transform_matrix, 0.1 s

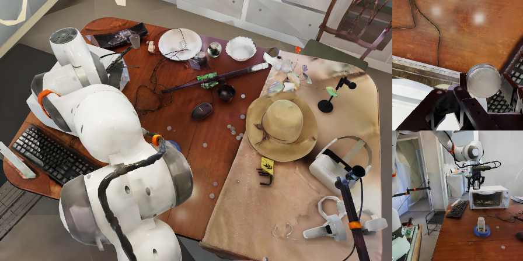R 587 241 258, 0 1 -100, -99 13 0, 44. Camera 49 -91 1114, 46 -1 -89, -1 -100 0
matrix: -0.128 -0.992 0.002 0.587 -0.992 0.128 0.014 0.241 -0.014 0.000 -1.000 0.258; gripper: 0.044

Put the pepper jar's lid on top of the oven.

matrix: -0.149 -0.989 0.005 0.607 -0.989 0.149 -0.002 0.278 0.001 -0.005 -1.000 0.261; gripper: 0.003
